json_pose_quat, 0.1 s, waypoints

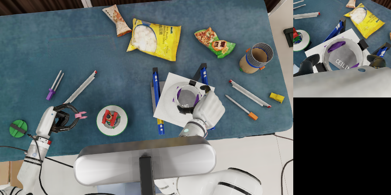R 364 -169 317, 54 36 -76, 56 -83 0, 92, tips -2 77 138, -10 159 146, -18 69 92, -34 75 80, -50 77 69. L 362 218 246, 10 -97 -24, 99 8 9, 12, tips -3 101 112, 16 115 143, 21 69 88, 37 74 78, 53 78 69. Camera 199 -6 1119, 22 -3 -97, -11 -99 0
{"right": {"position": [0.364, -0.169, 0.317], "rotation": [0.098, -0.898, -0.274, -0.329], "gripper": 0.092, "thumb": [-0.002, 0.077, 0.138], "index": [-0.010, 0.159, 0.146], "middle": [-0.018, 0.069, 0.092], "ring": [-0.034, 0.075, 0.080], "little": [-0.050, 0.077, 0.069]}, "left": {"position": [0.362, 0.218, 0.246], "rotation": [0.476, 0.556, 0.558, -0.391], "gripper": 0.012, "thumb": [-0.003, 0.101, 0.112], "index": [0.016, 0.115, 0.143], "middle": [0.021, 0.069, 0.088], "ring": [0.037, 0.074, 0.078], "little": [0.053, 0.078, 0.069]}}

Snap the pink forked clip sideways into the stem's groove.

{"right": {"rotation": [0.099, -0.898, -0.273, -0.329], "gripper": 0.096, "thumb": [-0.002, 0.079, 0.137], "index": [-0.011, 0.157, 0.146]}, "left": {"position": [0.357, 0.196, 0.215], "rotation": [0.554, 0.469, 0.497, -0.476], "gripper": 0.000, "middle": [0.020, 0.069, 0.088]}}
